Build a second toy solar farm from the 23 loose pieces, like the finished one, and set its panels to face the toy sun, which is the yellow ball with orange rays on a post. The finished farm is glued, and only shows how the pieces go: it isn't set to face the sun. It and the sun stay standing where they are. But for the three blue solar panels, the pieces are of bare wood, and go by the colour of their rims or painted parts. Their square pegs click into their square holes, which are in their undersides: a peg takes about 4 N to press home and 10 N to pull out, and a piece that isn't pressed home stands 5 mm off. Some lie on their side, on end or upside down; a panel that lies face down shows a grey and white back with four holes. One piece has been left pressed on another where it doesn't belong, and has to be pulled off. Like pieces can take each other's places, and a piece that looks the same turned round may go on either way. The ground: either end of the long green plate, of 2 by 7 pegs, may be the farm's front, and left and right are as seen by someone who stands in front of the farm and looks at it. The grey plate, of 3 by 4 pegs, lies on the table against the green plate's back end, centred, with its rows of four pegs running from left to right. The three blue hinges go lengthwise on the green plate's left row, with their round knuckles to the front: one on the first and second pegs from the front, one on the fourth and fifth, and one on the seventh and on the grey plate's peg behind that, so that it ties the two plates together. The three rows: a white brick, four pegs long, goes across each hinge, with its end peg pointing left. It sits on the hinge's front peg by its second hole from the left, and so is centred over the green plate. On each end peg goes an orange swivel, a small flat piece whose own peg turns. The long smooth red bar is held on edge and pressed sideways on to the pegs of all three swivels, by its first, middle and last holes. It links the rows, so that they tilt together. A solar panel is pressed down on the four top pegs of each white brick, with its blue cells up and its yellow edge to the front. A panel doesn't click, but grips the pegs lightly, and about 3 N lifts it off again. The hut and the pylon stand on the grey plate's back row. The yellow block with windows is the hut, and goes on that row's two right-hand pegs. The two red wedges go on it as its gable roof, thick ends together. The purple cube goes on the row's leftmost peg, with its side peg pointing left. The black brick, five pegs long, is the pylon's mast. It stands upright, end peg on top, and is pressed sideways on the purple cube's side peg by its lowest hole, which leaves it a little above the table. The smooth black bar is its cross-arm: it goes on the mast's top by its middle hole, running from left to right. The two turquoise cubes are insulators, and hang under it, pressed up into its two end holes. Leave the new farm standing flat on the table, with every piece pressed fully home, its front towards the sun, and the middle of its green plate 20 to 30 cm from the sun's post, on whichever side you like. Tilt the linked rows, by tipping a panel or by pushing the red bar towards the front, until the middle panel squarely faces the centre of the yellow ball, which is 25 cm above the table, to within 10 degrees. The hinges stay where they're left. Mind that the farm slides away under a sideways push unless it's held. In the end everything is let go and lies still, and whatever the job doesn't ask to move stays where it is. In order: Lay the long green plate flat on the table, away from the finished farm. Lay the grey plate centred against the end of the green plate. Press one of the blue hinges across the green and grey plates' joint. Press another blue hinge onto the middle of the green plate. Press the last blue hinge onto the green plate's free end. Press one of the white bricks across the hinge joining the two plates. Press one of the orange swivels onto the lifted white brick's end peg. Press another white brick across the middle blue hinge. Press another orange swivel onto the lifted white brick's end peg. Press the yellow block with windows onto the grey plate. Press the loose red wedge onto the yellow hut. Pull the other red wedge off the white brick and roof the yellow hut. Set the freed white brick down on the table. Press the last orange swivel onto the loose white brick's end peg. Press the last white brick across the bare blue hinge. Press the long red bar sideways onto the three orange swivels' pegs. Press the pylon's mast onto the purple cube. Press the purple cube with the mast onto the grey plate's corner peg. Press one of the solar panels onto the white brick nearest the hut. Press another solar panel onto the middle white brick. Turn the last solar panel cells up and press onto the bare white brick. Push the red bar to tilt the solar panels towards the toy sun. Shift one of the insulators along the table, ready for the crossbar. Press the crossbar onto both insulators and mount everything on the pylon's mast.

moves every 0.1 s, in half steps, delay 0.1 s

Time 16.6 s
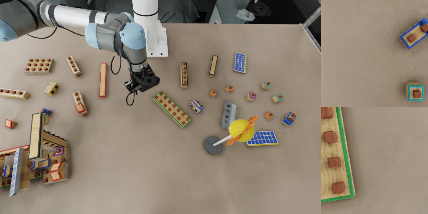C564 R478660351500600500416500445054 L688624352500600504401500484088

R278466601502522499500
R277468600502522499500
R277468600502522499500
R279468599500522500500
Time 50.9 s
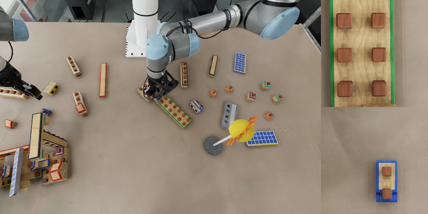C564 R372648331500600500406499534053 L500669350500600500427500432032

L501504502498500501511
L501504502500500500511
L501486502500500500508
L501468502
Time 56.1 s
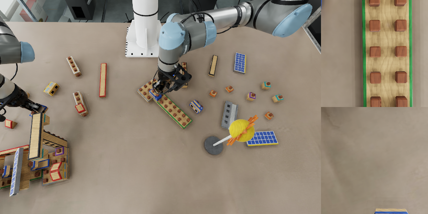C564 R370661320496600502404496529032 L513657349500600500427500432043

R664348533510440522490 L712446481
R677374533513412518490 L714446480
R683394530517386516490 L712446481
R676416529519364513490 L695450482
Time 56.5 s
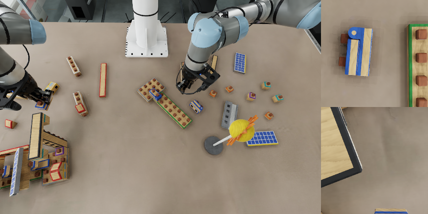C564 R388643323487599504401487503032 L538651347500600500427500432043

R669432526523350511490 L680452483
R661446523526344508490 L652458485
R655456519528340507490 L631464486
R650464517531340505490 L599472490
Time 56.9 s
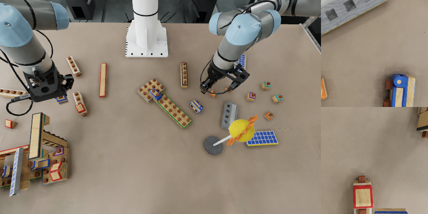C564 R409634326480598502417485446032 L560646345500600500427500432043

R645472515531338505490 L576478492
R640478515532338502490 L548484495
R639482513534338502490 L529490495
R637486512536338501490 L514492498
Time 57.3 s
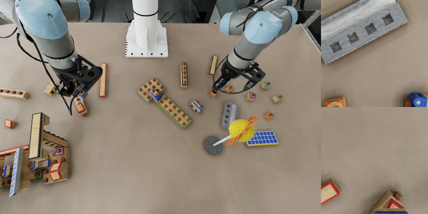C564 R426630328477597501469493405032 L570643344500600500427500432043

R637490512536340501490 L505494497
R636492511536340501490 L504496498
R636496511538340500490 L501496497
R638500510537340498490
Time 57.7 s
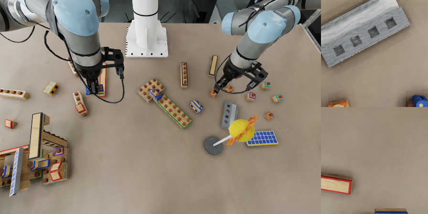C564 R442629329477597499535508407032 L571643344500600500427500432043

R638502510539338497490
R639506509538338495490
R640510511538338495490
R644514509537340494490
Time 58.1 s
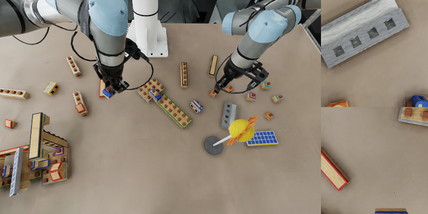C564 R458629330478598500585519451032 L571643344500600500427499432043

R647518510537340494490
R652524507536340492490
R658530507536340492490
R673546504532340489490
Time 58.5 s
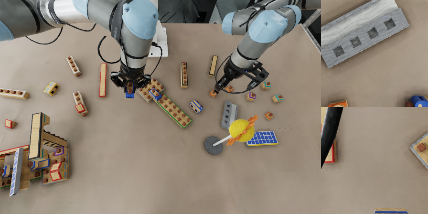C564 R476631331481598501597519517032 L571643344499600499427499432043

R686558504531340485490
R691584502521382483490
R695604500510422480490
R671624496503470479490
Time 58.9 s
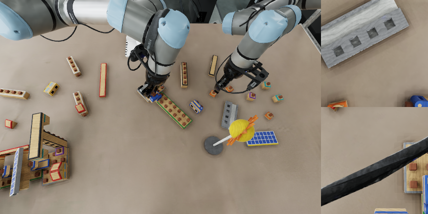C564 R497638331485599503569509572032 L571643344499600499427499432043

R647636492496502478490
R605634492494520478490
R571628491493528481490
R542604491495524485490
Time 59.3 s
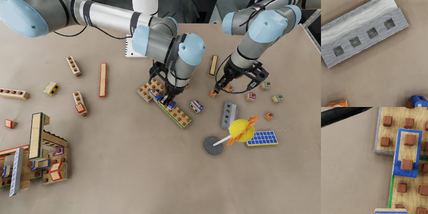C564 R515654330493600502565503576032 L571642344499600499427499432043

R523584493497520488490
R513554496498514492490
R505534497498508496490
R500520500
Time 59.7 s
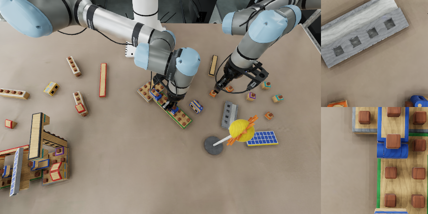C564 R519664329499600500572500570032 L571643344499600500427499432043

R498512501
R498508501
R498506501
R498504501
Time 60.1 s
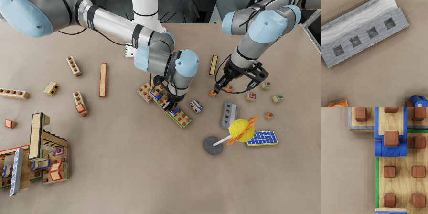C564 R519666329499600500573500569032 L571643344499600500427499432043

hold
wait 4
R488492512
R476486525
R475494527
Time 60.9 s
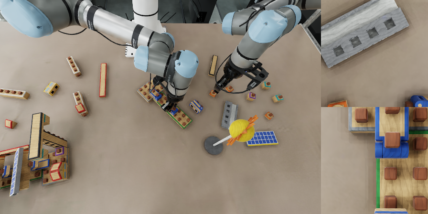C564 R518666330499600500573501569032 L571643344499600500427499432043

R480506523
R485510516
R493510508
R497506504
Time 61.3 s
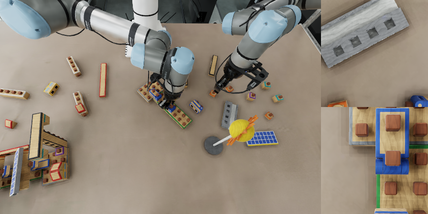C564 R516666332499600500573501569032 L571643344499600500427499432043

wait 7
R500502500
R500504500
R498504501
R498506501
R498508501
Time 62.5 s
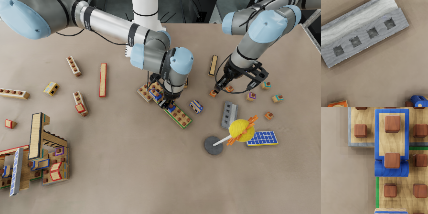C564 R516667333499600500573501569032 L571643344499600500427499432043

R498508501
R498508501
R498506501
R497506499
R498506501
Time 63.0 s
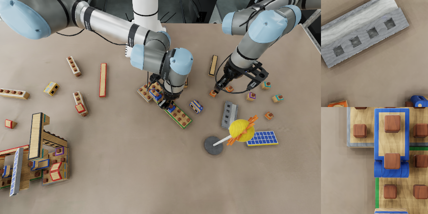C564 R516668333499600500573501569032 L571643344499600500427499432043

R498508501
R498508501
R500510500
R500508500
R500506500
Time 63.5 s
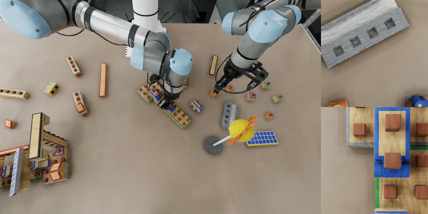C564 R515669333499600500573501569032 L571643344499600500427499432043

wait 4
R500502500
R498504501
R498506501
R496510502
R496508502
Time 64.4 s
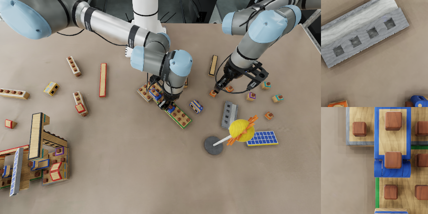C564 R515669333499600500573501569032 L571643344499600500427499432043

R496510502
R495510503
R495510503
R493510503
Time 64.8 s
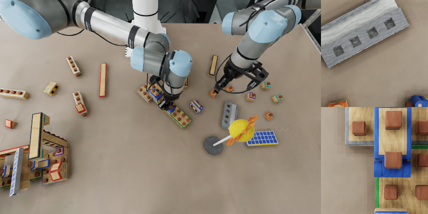C564 R516670333500600500573501569032 L571643344499600500427499432043

R493512503
R493512503
R493510503
R500500500
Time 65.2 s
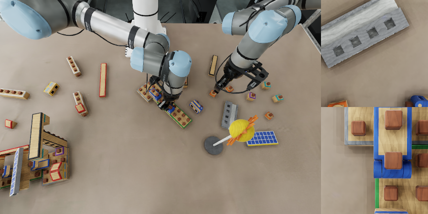C564 R515670333499600500573501569032 L571643344499600500427499432043

hold
R500498500
R500496500
R498494501
R498492501
R498492501
R498492501
R497494499
R497494499
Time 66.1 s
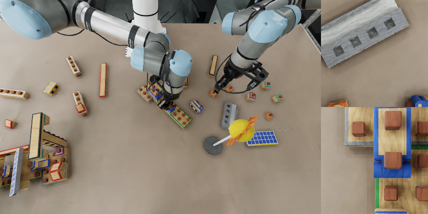C564 R515670333499600500573501569032 L571643344499600500427499432043

R497494499
R498496496
R498496496
R498498496
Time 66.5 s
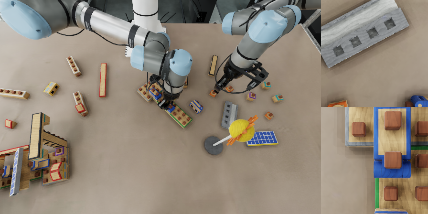C564 R515669333499600500573501569032 L571643344499600500427499432043

R498498496
R498498496
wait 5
R501506502 L496504502500514500539
R501510502 L494508501500528500539
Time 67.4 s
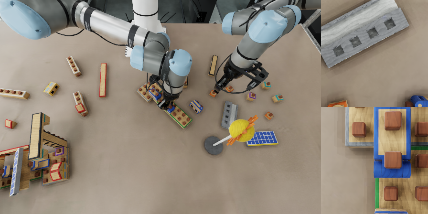C564 R515669333499600500573501569032 L571643344499600500427499432043

R501510502 L487514502500554500539
R501510502 L483518501500578500539
R501508502500500500514 L477520502500604500525
R501506502500500500511 L474522501500622500510
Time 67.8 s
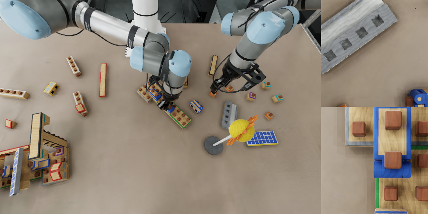C564 R515670333499600500573501569032 L570644344499600500415499447077

R502504504500500500511 L472524502499636498500
R502504504500500500511 L472526502499644498500
R502482504500500500511 L474526501499644498500
R502460504 L474526501499642498500
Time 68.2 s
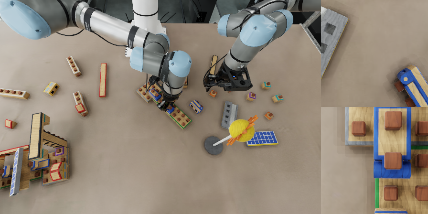C564 R515670333499600500573501569043 L567646344500600500400500498082

R501438502 L477524502500630500500
R498424501 L479522501500620500500
R472430507 L482520500500602500500
R449440513 L484518499500588500500
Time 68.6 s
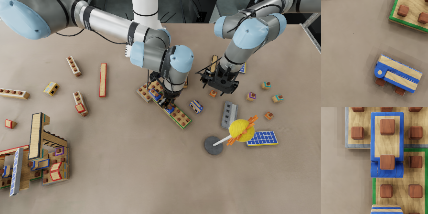C564 R515664334499600500573501569043 L565649344500600500414500551082

R405450532 L488516497500568500500
R369458547 L490514498500552500500
R335456563 L493510499500534500500
R312454576 L496508500498520501500
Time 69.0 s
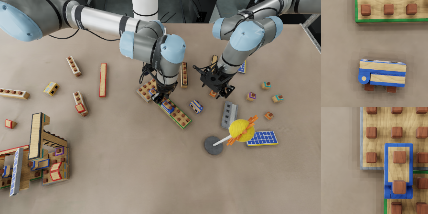C564 R506658337499600500573501569043 L563651344500600500434500575082

R303446583 L496504500498510501500
R299442589 L497502499
R313440587 L498502501
R327440583
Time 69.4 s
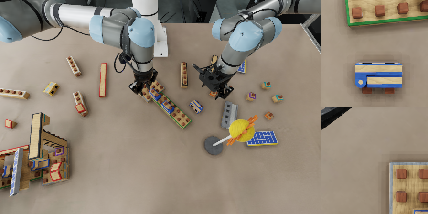C564 R483653346499600500573501569043 L563652343499600499438500579082

R352446571
R374452560
R403462546
R427468537
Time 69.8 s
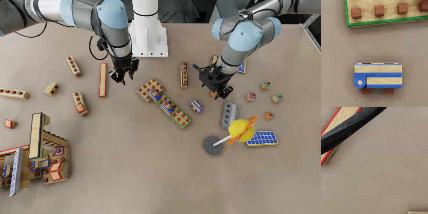C564 R465646355499600500573501569043 L563652344499600499439500579082

R452478525
R472486516
R484492508
R491496504
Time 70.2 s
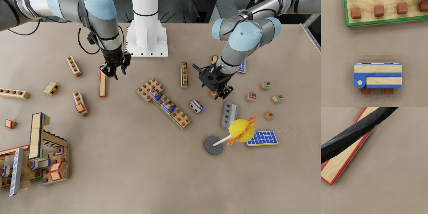C564 R458643358499600500573501569043 L563652344499600499439500579082

R496496502
hold
hold
hold
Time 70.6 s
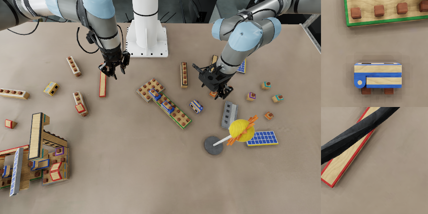C564 R457643359499600500573501569043 L563652344499600499439500579082

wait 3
L492488493
L482474484
L465496472
L450520460
L448570456502502499500
L448612456
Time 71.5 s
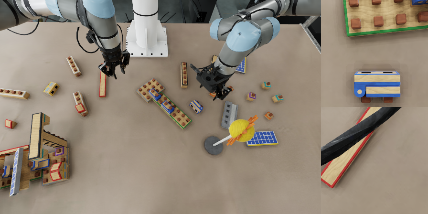C564 R457643359499600500573501569043 L559651341499600499439500579082

L458630467
L469636477
L481620487
L488604493
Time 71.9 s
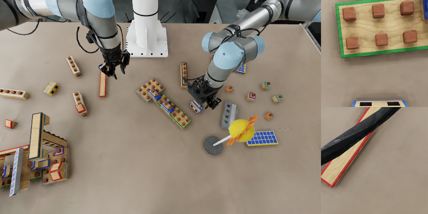C564 R457643359499600500573501569043 L554665337500600500439500579082

L494584496
L497568499
L497548499
L498530501
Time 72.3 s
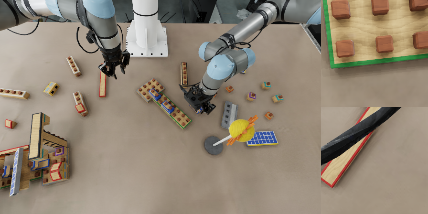C564 R457643359499600500573501569043 L553676336500600500439500579082

L498518501
L498510501
L500506500
L500504500
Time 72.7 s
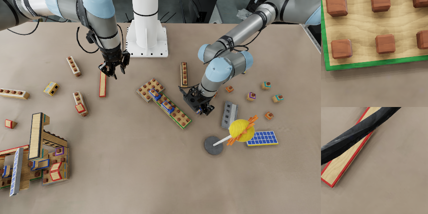C564 R457643359499600500573501569043 L553678336500600500439500579082

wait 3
L500502500
hold
L500502500
L500502500
L500504500
hold
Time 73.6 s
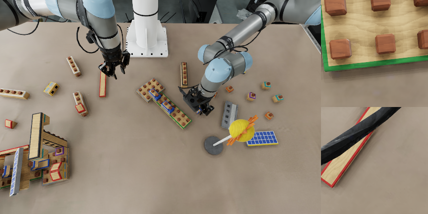C564 R457643359499600500573501569043 L553679336500600500439500580082

hold
L500504500
hold
hold
L500504500
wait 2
L500504500
hold
L500500500
hold
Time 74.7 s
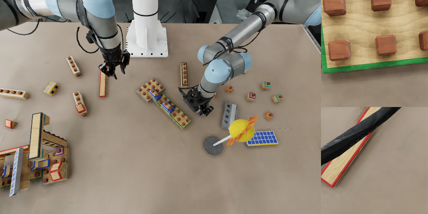C564 R457643359499600500573501569043 L553680336499600500439500580082

L501498502
L501496502
L501494502
L501494502
L500494500
L502496499
hold
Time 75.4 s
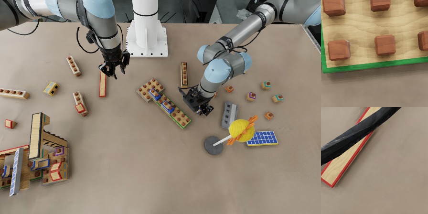C564 R457643359499600500573501569043 L553680336500600500439500580082

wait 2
L504492498
L504486500
L503486501
L503490501
L500494500
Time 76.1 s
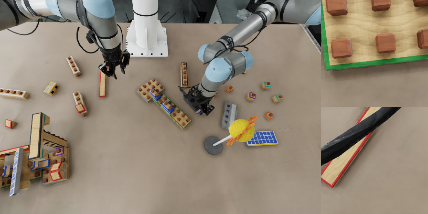C564 R457643359499600500573501569043 L553678336500600500439500580082

hold
L500498500500500500460
L500498500500500500460
L500500500500500500460
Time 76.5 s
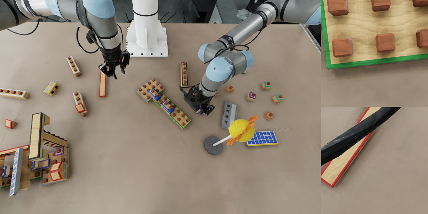C564 R457643359499600500573501569043 L553678336500600500439500580082

hold
L500500500500500500460
L500500500500500500460
L500500500500500500460
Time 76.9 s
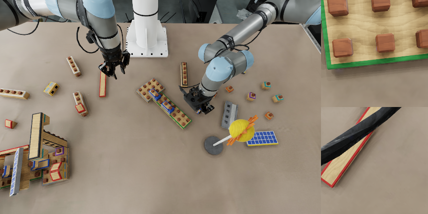C564 R457643359499600500573501569043 L553677336500600500439500580064

R498492496498512492500 L500480500500500500460
R497482495497524484500 L500458500
R497468488495550467500 L489438501504492500490
R495456485493572452500 L480424501509484500490
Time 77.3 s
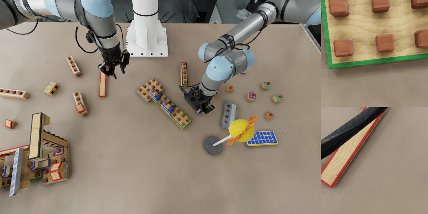C564 R457642359502600499575499566043 L553676336500600500439500579064

R495446480490596438500 L442416503520466499490
R494440478488612428500 L404408504529452500490
R493436477489622421500 L361400506537438498490
R493432477487628417500 L330394506542430495490
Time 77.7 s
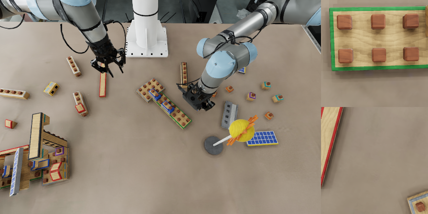C564 R457637356523597490592482536043 L548666336499600507431494572064

R494432478488630415500 L308394507546424494490
R492430479487632413500 L293392508547422491490
R491430477487630413500 L286392507548424488490
R490430478487628413500 L282394507547424487490
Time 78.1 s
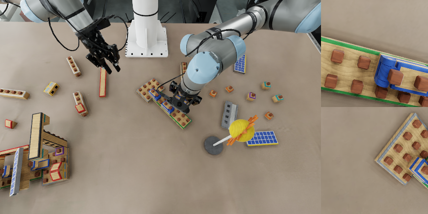C564 R456630353542584466587452488043 L526654337497597525412485546064

R488434479488618419500 L282394507544428486490
R488436479488610424500 L283396506543430484490
R488444484491594435500 L297402506540438486490
R489450485491580444500 L312410505535444485490
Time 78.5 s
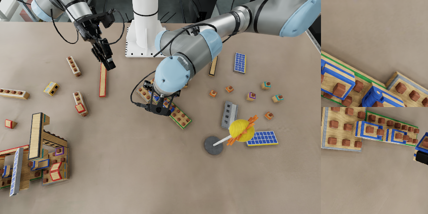C564 R455622350543567439551426455043 L500642338492591541402485514064

R492458488493562457500 L339422506530454488490
R493466490495548467500 L361434506523462489490
R497476493497530479500 L391450508518474491490
R498484496498518487500 L417460506513480494490
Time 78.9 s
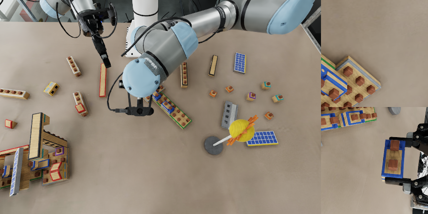C564 R454617349536557426521418447043 L480632338487586550401490492064

R499492498499510494500 L444474504507488497490
R502496499 L465484506505494497490
L479492503
L488496503
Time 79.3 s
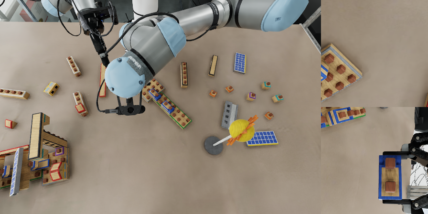C564 R453616348533555423515417447043 L473629338486584552401492486064

L493498503
L495500504
L495500504
L497500504
